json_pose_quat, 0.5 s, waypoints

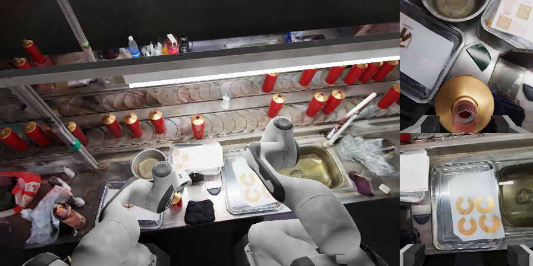R 329 -315 306, 1 2 -100, -5 -100 -2, 78. L 240 109 202, 0 -1 -100, 42 -91 1, 48. Camera -108 -3 1247, 54 -4 -84, -9 -100 -1
{"right": {"position": [0.329, -0.315, 0.306], "rotation": [0.012, -1.000, 0.026, -0.005], "gripper": 0.078}, "left": {"position": [0.240, 0.109, 0.202], "rotation": [0.004, 0.976, 0.216, 0.001], "gripper": 0.048}}

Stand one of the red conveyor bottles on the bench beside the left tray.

{"left": {"position": [0.310, 0.146, 0.245], "rotation": [0.001, 0.978, 0.208, 0.004], "gripper": 0.047}}
